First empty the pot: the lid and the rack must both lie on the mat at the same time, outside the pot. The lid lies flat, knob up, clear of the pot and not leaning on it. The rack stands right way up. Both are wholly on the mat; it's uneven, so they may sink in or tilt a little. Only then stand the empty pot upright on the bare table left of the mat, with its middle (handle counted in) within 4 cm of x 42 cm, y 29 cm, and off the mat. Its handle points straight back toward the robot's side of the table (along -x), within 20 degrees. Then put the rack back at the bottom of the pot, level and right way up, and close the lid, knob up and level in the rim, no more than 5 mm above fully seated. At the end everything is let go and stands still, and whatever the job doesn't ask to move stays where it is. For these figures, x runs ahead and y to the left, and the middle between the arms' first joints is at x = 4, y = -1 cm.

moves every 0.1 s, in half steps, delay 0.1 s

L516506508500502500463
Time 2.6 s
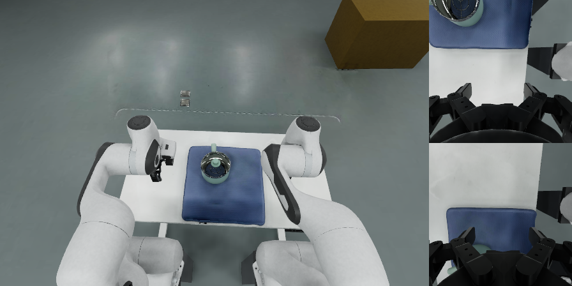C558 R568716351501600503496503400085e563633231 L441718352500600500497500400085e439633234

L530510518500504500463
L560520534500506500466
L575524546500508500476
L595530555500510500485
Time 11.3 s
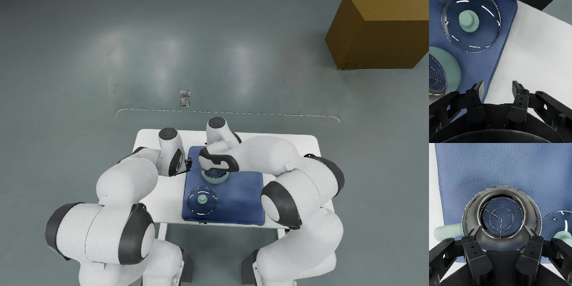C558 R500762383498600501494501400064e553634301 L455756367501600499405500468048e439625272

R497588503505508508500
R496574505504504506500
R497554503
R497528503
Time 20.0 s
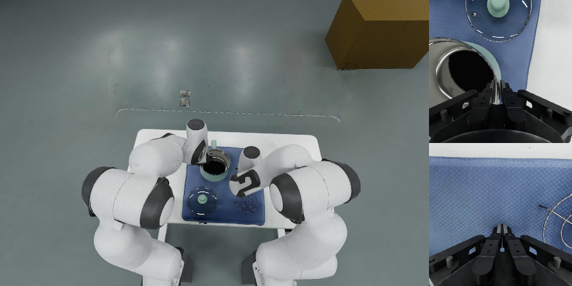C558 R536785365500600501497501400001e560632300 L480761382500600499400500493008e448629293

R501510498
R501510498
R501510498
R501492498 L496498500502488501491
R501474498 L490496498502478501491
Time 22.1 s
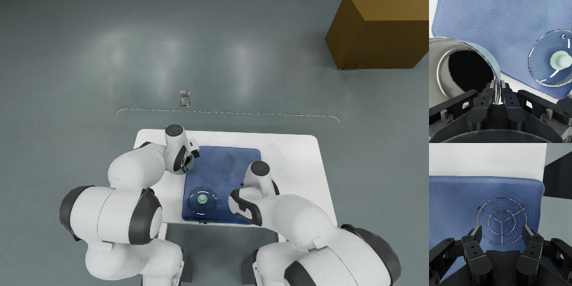C558 R539767338500600500497500400064e560626254 L457759374498600501554502416008e442626281

L469502490504428501491
L469504490504430501492
L471510491504430501492
L473516492504430501492
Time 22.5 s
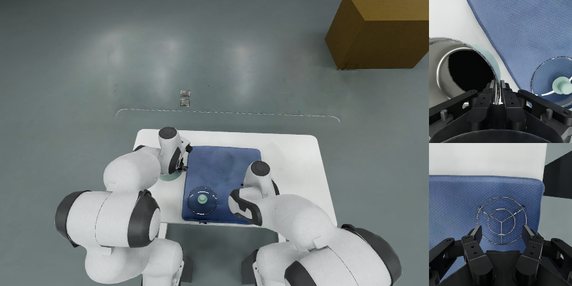C558 R539767337500600500497500400064e560626254 L450760372497600501590503457008e441626281

L477542493504438501492
L481564495504446501492
L492574499501464503492
L499562502501482503492
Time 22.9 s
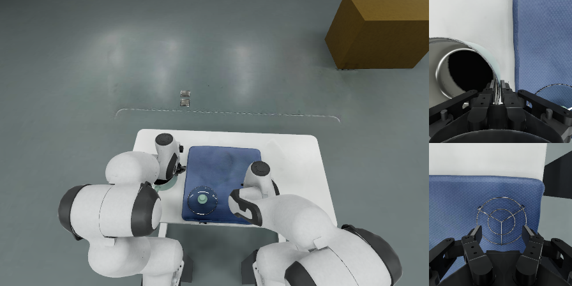C558 R539767337500600500497500400064e560626253 L446772370496600502600504495008e441627287

L502534507502492501492
L499520504
Re491502496 L497508501
Re491502496
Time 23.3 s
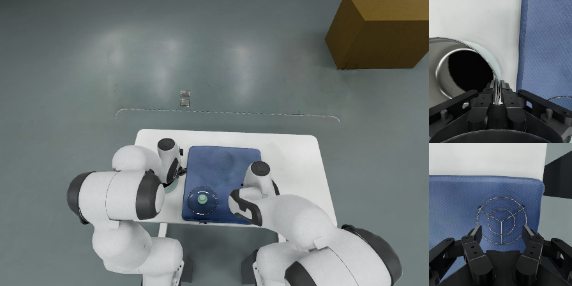C558 R539767337499600500497500400064e560626253 L447777371496600502600504499008e441629294

hold
hold
hold
L500506500
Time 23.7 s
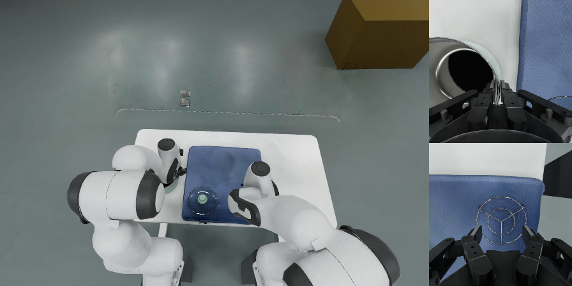C558 R539767337499600500497500400064e559626253 L447777371496600502600504499008e441629294

L500510500
L500512500
L499510502
L499510502
